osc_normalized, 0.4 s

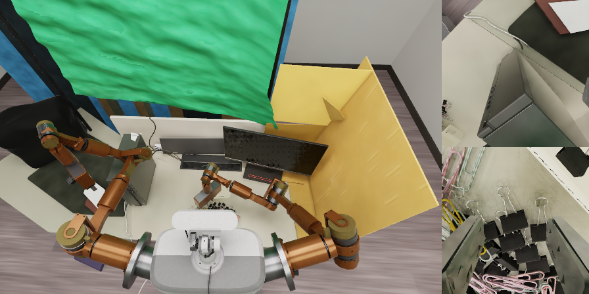R 335 43 49, 0 0 -100, 69 -73 0, 31. L 282 534 429, -3 3 -100, 70 71 0, 84. Camera -144 -50 1318, 56 2 -83, 0 -100 -2

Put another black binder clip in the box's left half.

[0.025, -0.017, -0.069, 0.000, 0.000, 0.000, 0.25, 0.000, 0.000, 0.000, 0.000, 0.000, 0.000, -0.98]
